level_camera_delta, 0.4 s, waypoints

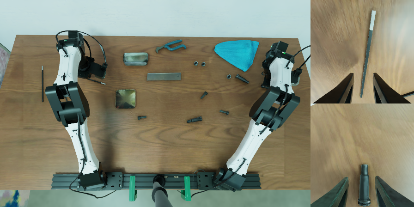R 600 852 409, 58 81 -10, -33 12 -93, 36. L -312 853 454, -6 100 6, -22 5 -97, 27. Camera 909, 2 94 34, 100 -2 0

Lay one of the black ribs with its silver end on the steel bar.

R500500500500500500499 L500543495494500499499
